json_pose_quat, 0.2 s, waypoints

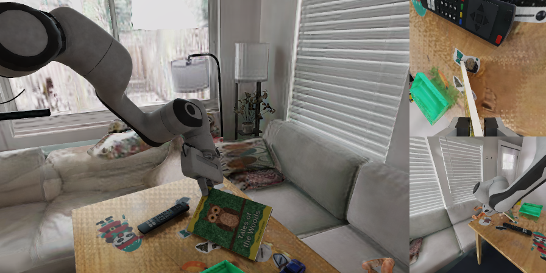R 632 154 74, -7 -71 -70, 63 51 -59, 13. Camera 430 -427 474, 30 89 -36, 95 -33 -2
{"arm": {"position": [0.632, 0.154, 0.074], "rotation": [0.098, 0.323, 0.863, -0.376], "gripper": 0.013}}

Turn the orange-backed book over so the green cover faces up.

{"arm": {"position": [0.628, 0.158, 0.047], "rotation": [0.125, 0.349, 0.878, -0.303], "gripper": 0.011}}
